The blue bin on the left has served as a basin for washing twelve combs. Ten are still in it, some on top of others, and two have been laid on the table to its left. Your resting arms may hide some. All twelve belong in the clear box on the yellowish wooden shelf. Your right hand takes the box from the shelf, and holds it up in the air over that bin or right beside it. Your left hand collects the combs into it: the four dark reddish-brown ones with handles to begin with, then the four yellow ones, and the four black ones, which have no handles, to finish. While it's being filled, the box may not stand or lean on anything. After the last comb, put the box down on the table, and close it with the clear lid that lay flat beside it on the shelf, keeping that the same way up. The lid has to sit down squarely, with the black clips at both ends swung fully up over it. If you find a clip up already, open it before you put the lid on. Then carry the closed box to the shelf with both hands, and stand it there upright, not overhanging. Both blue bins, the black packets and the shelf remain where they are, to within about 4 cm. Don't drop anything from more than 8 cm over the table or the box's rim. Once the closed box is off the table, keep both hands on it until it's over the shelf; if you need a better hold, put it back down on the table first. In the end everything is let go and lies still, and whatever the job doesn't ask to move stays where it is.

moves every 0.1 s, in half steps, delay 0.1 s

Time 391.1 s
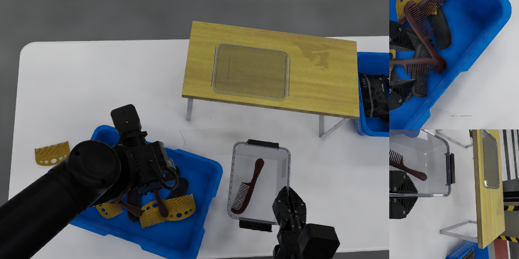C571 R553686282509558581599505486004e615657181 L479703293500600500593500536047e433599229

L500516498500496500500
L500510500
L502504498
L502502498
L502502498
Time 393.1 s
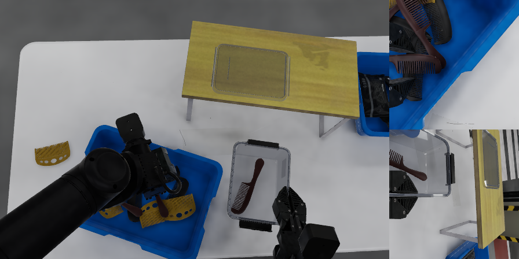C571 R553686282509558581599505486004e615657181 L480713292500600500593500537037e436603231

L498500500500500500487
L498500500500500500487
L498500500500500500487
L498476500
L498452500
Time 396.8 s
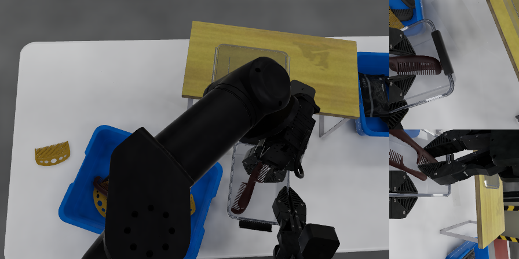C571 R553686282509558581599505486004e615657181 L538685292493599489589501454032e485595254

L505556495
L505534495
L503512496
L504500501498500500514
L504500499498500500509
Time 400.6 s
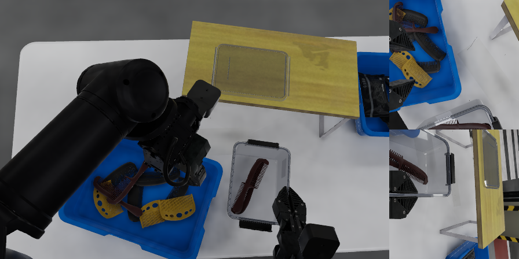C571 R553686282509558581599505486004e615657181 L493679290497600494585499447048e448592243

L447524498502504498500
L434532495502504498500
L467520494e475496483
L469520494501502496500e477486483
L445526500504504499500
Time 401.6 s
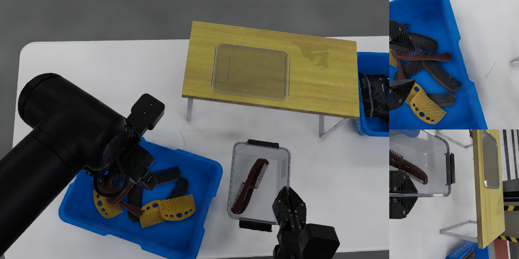C571 R553686282509558581599505486004e615657181 L469691291500600499582500443048e436593233

L460526494500502500500
L482528497
L494534499
L495538495500502500500
L497532495
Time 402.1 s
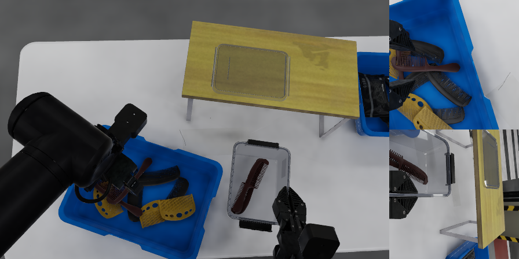C571 R553686282509558581599505486004e615657181 L462699290500600500581500442048e433594230

L499526496
L499522496
L501520496
L500518498
L498518498
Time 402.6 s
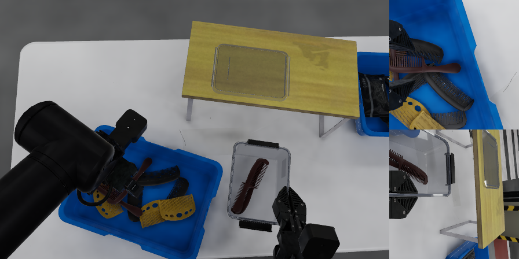C571 R553686282509558581599505486004e615657181 L462704290500600500581500441048e433596230

L498518498
L499512496
L501506496
hold
hold
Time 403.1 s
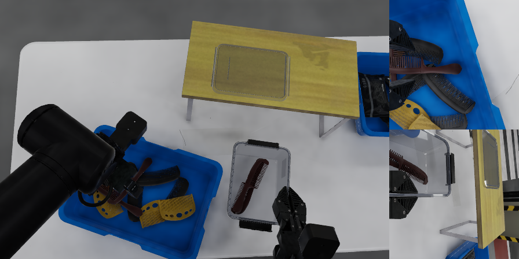C571 R553686282509558581599505486004e615657181 L461707289500600500581500441048e434597231

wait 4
L502510500
L500518500
L498524498
L498522498
L500518498
L498512500
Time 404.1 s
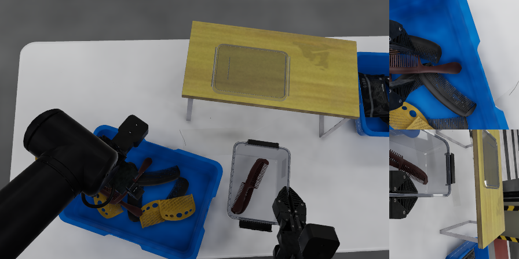C571 R553686282509558581599505486004e615657181 L462711290500600500581500441048e435599231

L498506500
hold
L500502500500502500470
L498502500500502500470
L500500498500500500476
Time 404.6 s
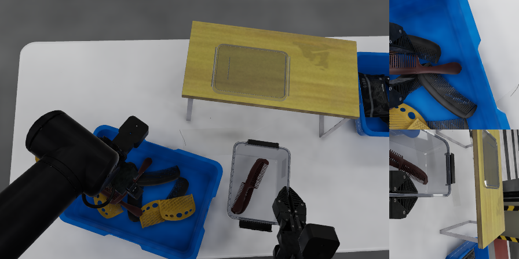C571 R553686282509558581599505486004e615657181 L461712290500600500581500441037e435599231

L500498500500500500487
L500500500500500500487
L498500500500500500487
L498476502
L498452502
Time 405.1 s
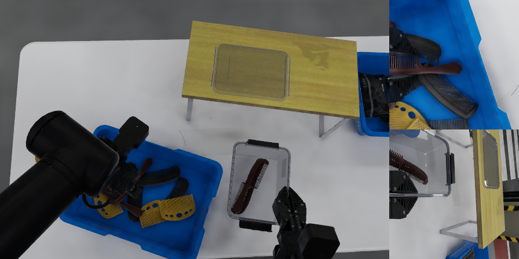C571 R553686282509558581599505486004e615657181 L461712289500600499580500441032e435598231

L503414507
L505390507
L504424511
L502472511
hold
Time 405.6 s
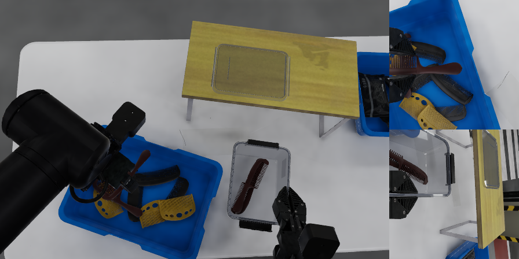C571 R553686282509558581599505486004e615657181 L462695290500600500580500441032e433592230

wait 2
L538472495498498502490
L577444493496494501490
L601426505498496500490
L593424506500494502490
L595428504497494504490
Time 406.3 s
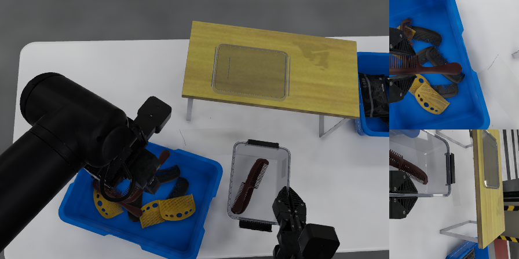C571 R553686282509558581599505486004e615657181 L476685287499600496583499444032e437589235

L593430504497494504490e553440541
L579452503497494504490e548440534
L558468503499496506490
L559478499499496506490
L542484502
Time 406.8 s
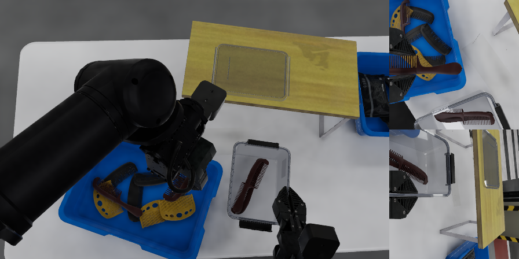C571 R553686282509558581599505486004e615657181 L498672286497600493586499448032e449580243

L542492502499498504490
L557498499498496502490
L574496498498496502490
L545498501e540482516
L547498501499498504490
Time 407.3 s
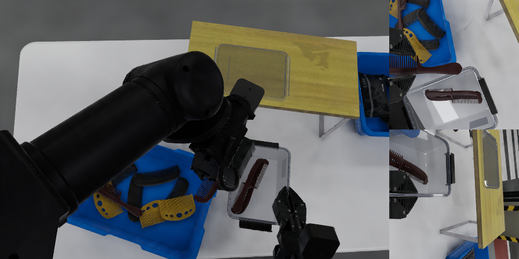C571 R553686282509558581599505486004e615657181 L513670285496599491587499451032e459576248

L559498499499496504490
L574500498498498502490
L545500501
L545510501500496502490
L558520497497494504490
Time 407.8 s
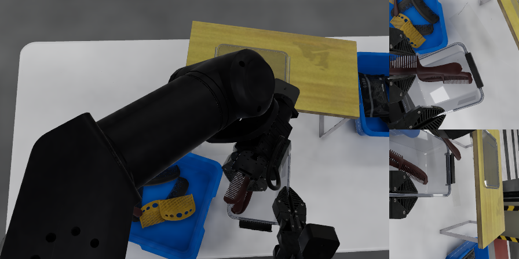C571 R553686282509558581599505486004e615657181 L526670285495599489588499453032e470574251

L558522493
L527540499
L506558503
L502566498e501558504
L505560497e499558504
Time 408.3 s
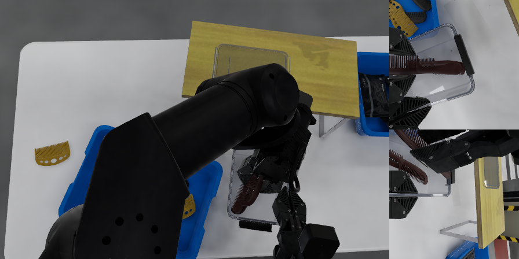C571 R553686282509558581599505486004e615657181 L534679285493599488589501454032e478579254

L505536495
L505512497
L504500503
L504500503500498500514
L502500500500500500509
